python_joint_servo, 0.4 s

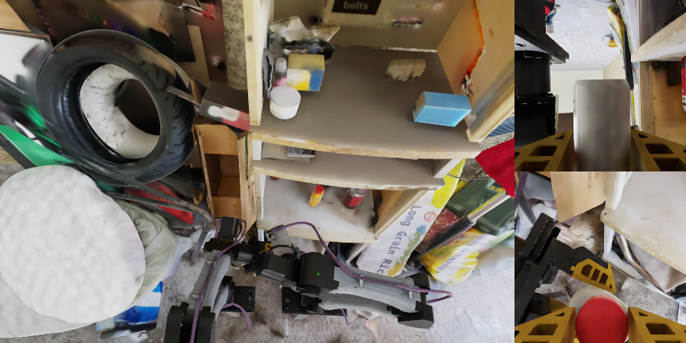R joints 80 41 46 -71 30 49, 109 -21 674, 56 25 -79, 40 -92 -1, 30. L joints -7 52 18 -42 64 -105, 112 -15 603, 0 -91 -42, 100 -1 2, 30. Camera -120 21 1482, 54 3 -84, 3 -100 -1
right.servo_j([1.388, 0.712, 0.797, -1.239, 0.526, 0.863])
right.gripper.move(0.030)
left.servo_j([-0.121, 0.906, 0.322, -0.730, 1.120, -1.835])
left.gripper.move(0.030)

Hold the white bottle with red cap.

right.servo_j([1.391, 0.704, 0.817, -1.262, 0.531, 0.848])
right.gripper.move(0.000)
left.servo_j([-0.124, 0.906, 0.314, -0.740, 1.155, -1.840])
left.gripper.move(0.000)
